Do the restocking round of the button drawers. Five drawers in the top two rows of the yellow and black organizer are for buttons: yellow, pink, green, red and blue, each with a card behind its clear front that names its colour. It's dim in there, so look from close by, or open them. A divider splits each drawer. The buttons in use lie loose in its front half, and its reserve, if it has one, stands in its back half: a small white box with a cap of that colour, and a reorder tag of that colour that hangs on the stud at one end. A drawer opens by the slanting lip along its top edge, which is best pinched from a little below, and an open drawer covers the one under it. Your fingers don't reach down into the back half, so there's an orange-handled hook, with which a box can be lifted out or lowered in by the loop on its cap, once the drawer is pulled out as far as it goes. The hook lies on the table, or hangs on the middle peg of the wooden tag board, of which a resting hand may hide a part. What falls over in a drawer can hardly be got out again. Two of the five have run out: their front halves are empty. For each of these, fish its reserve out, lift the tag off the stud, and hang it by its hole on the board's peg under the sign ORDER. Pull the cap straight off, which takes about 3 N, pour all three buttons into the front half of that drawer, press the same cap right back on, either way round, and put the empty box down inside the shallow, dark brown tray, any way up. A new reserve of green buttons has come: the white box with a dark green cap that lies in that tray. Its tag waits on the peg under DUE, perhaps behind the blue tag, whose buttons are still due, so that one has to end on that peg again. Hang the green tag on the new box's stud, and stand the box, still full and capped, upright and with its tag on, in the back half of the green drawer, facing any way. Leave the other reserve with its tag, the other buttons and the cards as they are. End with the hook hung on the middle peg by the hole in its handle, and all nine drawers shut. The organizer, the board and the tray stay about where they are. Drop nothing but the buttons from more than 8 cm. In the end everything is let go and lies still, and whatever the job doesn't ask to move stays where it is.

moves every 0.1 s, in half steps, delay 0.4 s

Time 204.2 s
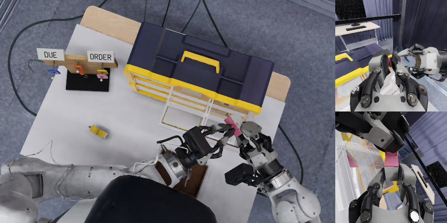C580 R550757290445501583557427538024e590735161 L546746287583495555555500416003e414754253

L489494491
L494502495
L497506499
L497506499
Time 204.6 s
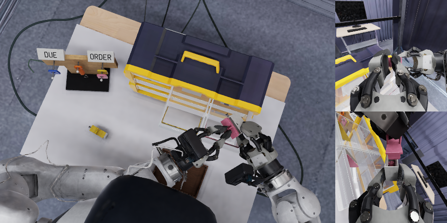C580 R550757290445501583557427538024e590735161 L543742285583494555555500417003e411754253

L497504499
L497504499
L497506499
L497506499
L497506499
L497506499
L497506499
L497506499
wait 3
